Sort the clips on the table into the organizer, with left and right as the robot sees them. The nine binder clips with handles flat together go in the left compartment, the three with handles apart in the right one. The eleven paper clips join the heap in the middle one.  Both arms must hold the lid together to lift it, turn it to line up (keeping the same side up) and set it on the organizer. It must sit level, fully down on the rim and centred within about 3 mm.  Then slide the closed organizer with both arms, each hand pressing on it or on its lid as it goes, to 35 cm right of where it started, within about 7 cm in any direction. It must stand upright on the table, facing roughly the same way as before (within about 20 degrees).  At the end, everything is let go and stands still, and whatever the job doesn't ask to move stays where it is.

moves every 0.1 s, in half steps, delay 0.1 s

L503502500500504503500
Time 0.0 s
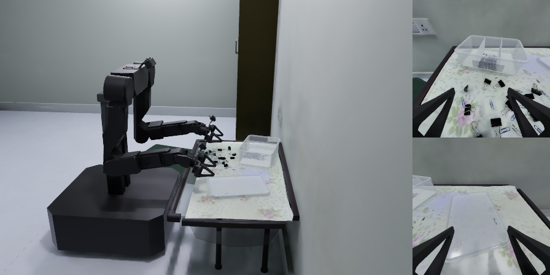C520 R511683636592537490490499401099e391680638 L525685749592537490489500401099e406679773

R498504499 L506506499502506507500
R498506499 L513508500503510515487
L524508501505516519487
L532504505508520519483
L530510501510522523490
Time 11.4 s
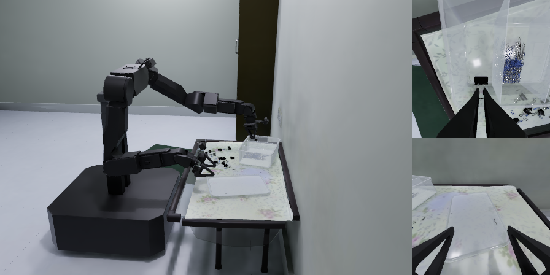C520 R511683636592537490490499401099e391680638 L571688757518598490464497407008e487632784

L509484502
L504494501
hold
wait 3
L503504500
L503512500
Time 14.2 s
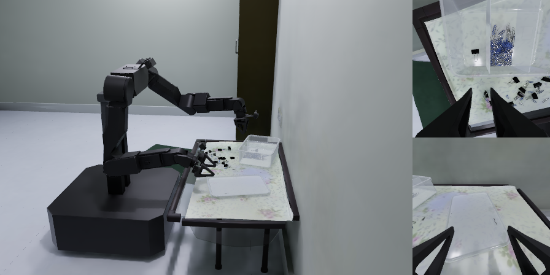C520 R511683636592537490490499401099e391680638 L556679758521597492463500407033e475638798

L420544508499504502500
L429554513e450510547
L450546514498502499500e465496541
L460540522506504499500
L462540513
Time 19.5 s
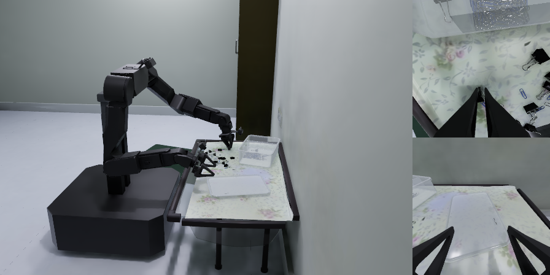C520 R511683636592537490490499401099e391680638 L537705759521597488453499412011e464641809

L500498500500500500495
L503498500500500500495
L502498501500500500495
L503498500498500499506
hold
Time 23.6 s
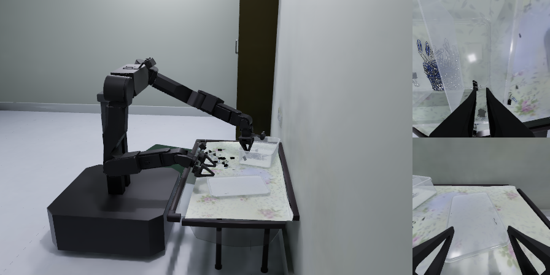C520 R511683636592537490490499401099e391680638 L557692714509599494460498408018e496623767

L483426528494530485513
L470448532492534484513
L451478546493536487508e472482600
L443496552491536488500e463486601
L441514555495536491500
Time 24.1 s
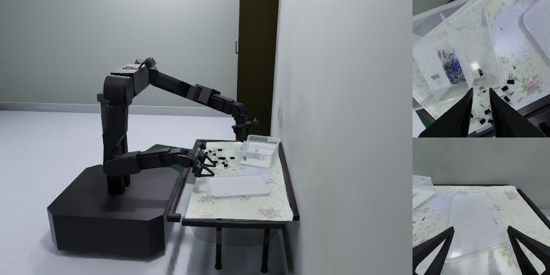C520 R511683636592537490490499401099e391680638 L551679721518597484436499423030e492619787

L444520548491534493500
L451542540492534494500
L460556537494534495500
L467566532494532498500
L480566535494524498500
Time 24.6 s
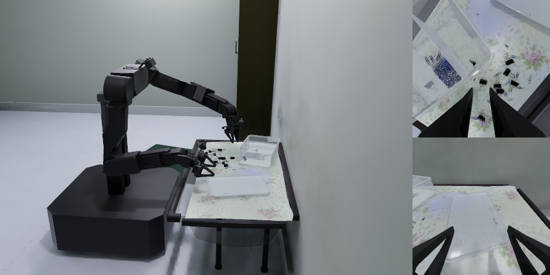C520 R511683636592537490490499401099e391680638 L541684727518593467413500451030e485619801

L487552538497512500500
L490544538500508500500
L490538528500510500500
L487540526502508501500
L489536524502506501500
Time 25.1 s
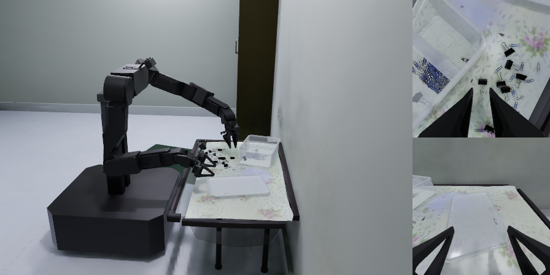C520 R511683636592537490490499401099e391680638 L539693730515590460406500465030e483620802

L486530517500506503500
L492524517
L492524514502502501500
L489526511499504502500
L487528513
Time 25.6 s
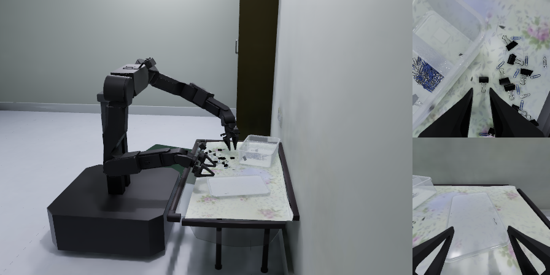C520 R511683636592537490490499401099e391680638 L538697732514590458405500469030e483621802

L489528514503502502500
L490520510
L491514505
L490510503e493512502
L492510501e493512502
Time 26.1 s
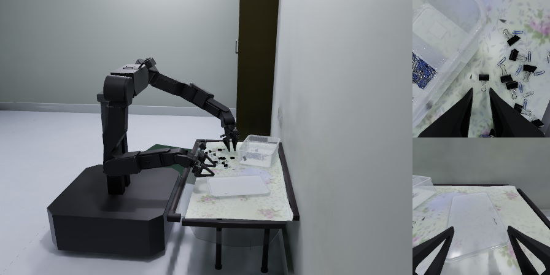C520 R511683636592537490490499401099e391680638 L538700734513590458404500471030e483621802

L494506498
L502496497
L502494497
L502494497
hold
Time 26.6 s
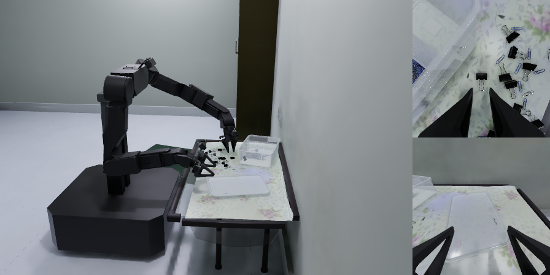C520 R511683636592537490490499401099e391680638 L537701734512590458404499470030e482623802

hold
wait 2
L498512499
L498520496
L495524496
L494524501
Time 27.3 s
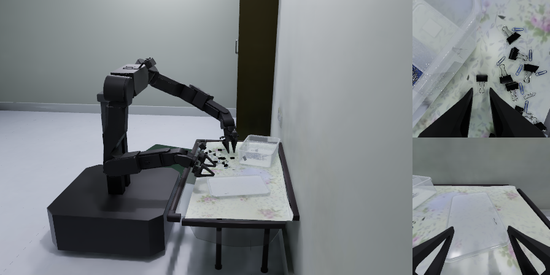C520 R511683636592537490490499401099e391680638 L537702733513590458404500471030e482624801

L496522505
L496516505
L498512503
L498508503
L496508505
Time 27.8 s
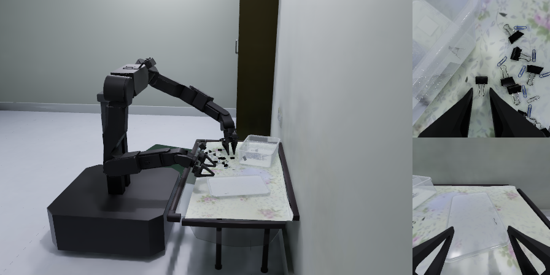C520 R511683636592537490490499401099e391680638 L537704733513590458404500471030e482625800

L496506505
L496512505
L496518505
L496518505
L494512501502502501495
L496506502500502500495
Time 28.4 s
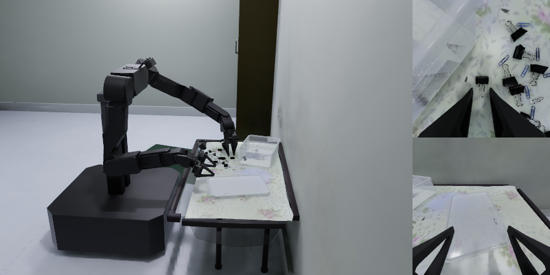C520 R511683636592537490490499401099e391680638 L537706733513590458404500470029e482626799

L498504503500500500493
L498506503502500501493
L496506505502500501493
L498504503500500500493
L499502502500500500493
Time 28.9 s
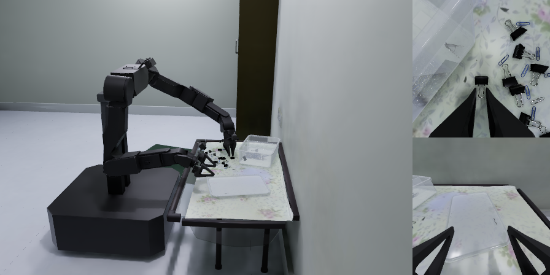C520 R511683636592537490490499401099e391680638 L537707733513590458404500471016e483626799

L499502502502500501494
L499500502500500500495
L500498500500500500495
L499500502500500500495
L500500500500500500495
